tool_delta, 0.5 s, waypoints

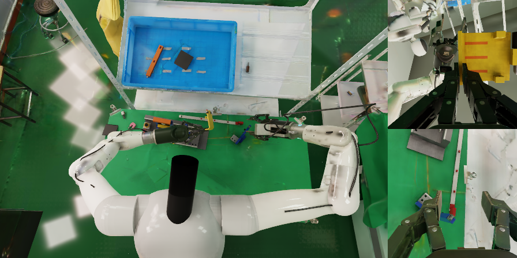R 272 1059 352, -55 76 35, 0 -42 91, 53. L 64 1028 321, 99 -6 14, -15 -24 96, 5. Camera 1347, 1 95 30, 100 -1 0

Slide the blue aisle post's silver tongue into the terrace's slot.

R451475511495498545501 L516510489472484443495
